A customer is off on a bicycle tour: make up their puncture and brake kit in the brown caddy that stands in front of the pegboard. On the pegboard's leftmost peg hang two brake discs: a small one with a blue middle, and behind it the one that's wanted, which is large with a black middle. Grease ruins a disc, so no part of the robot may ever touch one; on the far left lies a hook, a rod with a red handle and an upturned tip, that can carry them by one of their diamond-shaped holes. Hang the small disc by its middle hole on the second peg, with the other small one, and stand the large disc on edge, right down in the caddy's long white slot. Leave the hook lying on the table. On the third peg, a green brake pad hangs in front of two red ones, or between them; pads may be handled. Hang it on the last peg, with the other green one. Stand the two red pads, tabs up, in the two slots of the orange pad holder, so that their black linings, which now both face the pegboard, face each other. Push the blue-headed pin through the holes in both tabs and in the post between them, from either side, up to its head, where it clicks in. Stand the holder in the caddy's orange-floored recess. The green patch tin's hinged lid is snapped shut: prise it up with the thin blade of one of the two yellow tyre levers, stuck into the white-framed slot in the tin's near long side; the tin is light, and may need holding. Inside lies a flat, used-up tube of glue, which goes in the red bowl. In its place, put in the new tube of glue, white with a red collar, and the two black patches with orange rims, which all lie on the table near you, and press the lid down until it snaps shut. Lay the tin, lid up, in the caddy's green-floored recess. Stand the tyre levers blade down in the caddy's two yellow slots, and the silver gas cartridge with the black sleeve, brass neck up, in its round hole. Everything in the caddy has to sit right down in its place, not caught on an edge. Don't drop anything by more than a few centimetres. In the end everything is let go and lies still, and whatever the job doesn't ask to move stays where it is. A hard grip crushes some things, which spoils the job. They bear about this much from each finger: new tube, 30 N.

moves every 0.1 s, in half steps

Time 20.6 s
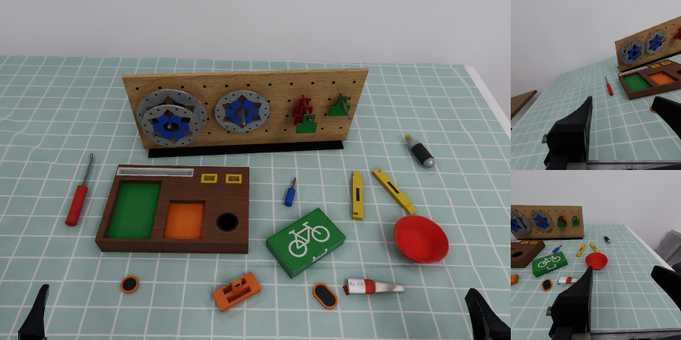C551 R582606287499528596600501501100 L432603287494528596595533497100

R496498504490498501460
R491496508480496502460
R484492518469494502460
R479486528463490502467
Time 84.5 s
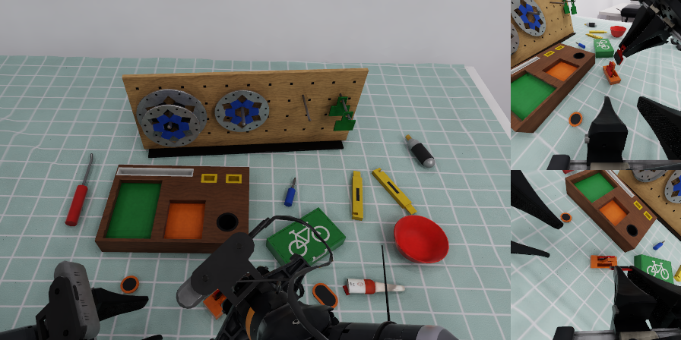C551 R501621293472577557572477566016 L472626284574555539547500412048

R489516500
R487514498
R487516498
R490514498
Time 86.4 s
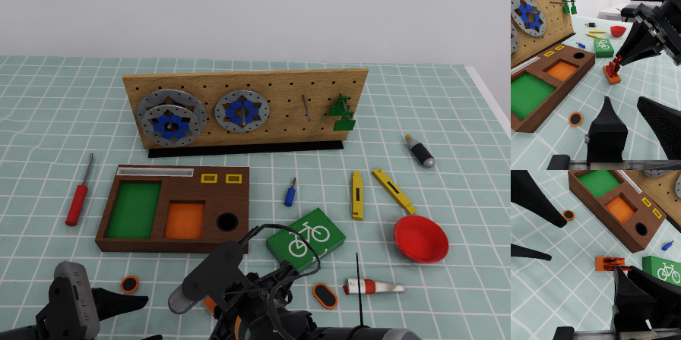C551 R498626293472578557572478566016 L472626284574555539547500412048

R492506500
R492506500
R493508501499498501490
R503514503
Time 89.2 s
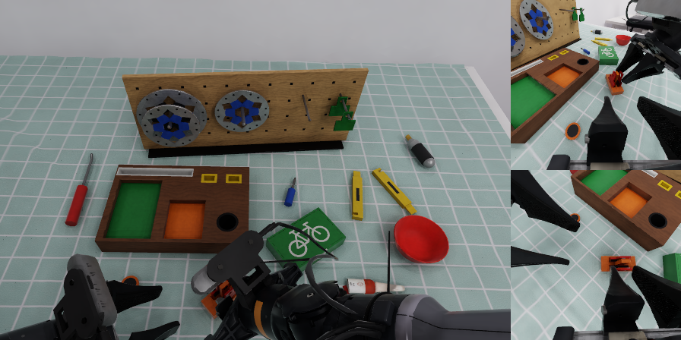C551 R497630293458579544573502568031 L478625288574549545554496416048

R512490492502500496500 L530498524502486493500
R522480485 L530500524503486494500
R522466491501506499500 L530504521503486497500
R518456502500510503500 L530504521501486499500
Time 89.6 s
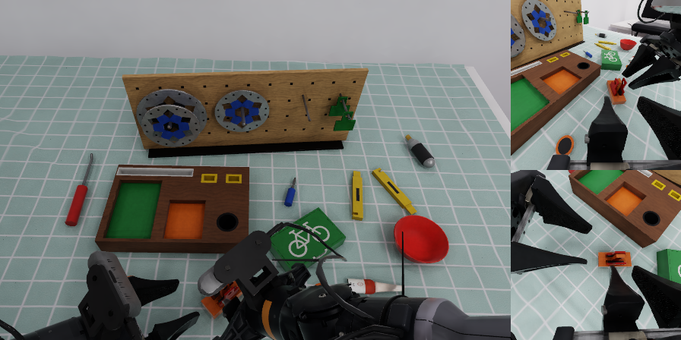C551 R500628292459580544574501567031 L483626291573547550559494419048

R520456528500522503500 L528510518501486501500
R524460546500532503500 L526516514501486504500
R527462567498542504500 L518524505501486510500
R531466578498546504500 L513526499500486511500
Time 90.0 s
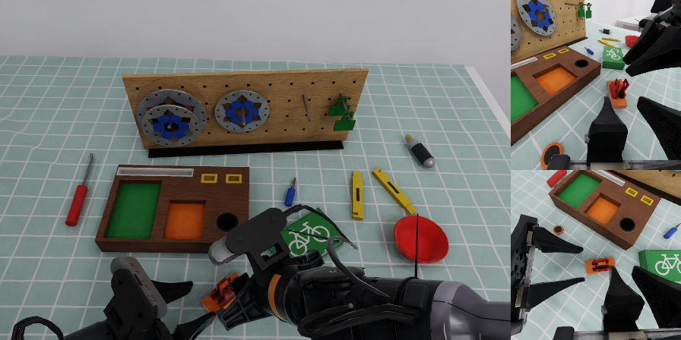C551 R504623300467580550585502553031 L488630292568551553564496423048

R531472580496548504500 L504524496501488513500
R533480579494548503500 L499522493501490513500
R534490578493548501500 L497512497503492509500
R534496578492548500500 L496506498501496504500
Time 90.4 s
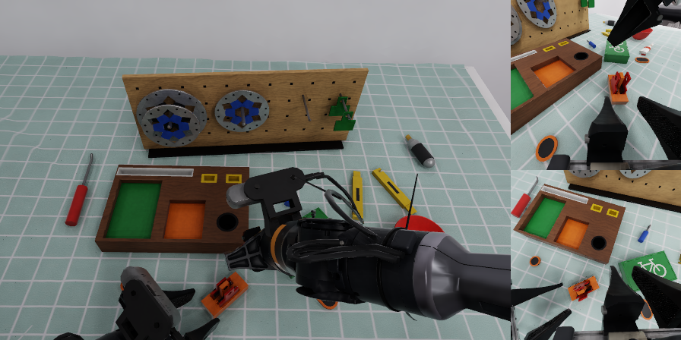C551 R509620313480581556595503530031 L488633291562555557568500426048

R533504576490548501500
R534508575490548501500
R534518572487548501500
R530524568486546499500
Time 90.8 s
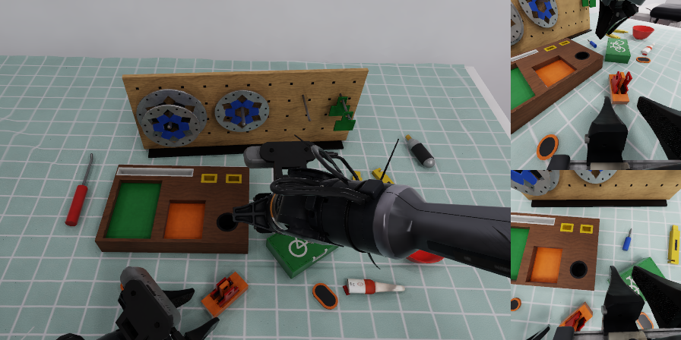C551 R514623326496584555600503504031 L488633291561555557568500427048

R521518546490532501500
R517520536490528501500
R513520532491524503500
R512518533491524503500
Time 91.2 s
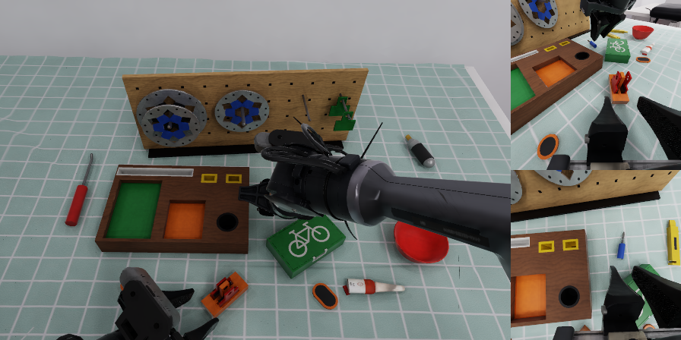C551 R517627333504586551599502488031 L488633291561555557568500427048

R512516527493522501500
R506508519494516500500
R505506514496512501500
R504504513496512501500
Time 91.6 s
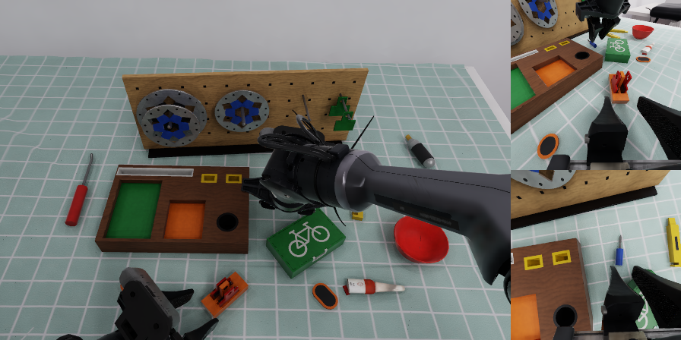C551 R519630337509587548598501480031 L488633291561555557568500427048

R502504514497512503500
R502504514497512503500
R502504514497512503500
R504504513497512503500
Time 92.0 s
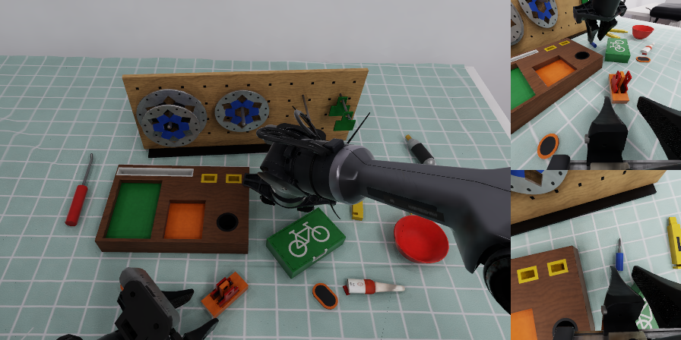C551 R520631339511588546597500475031 L488633291561555557568500427048

R503502509497508503500
R500498506497506503500
R497496503
R497496500
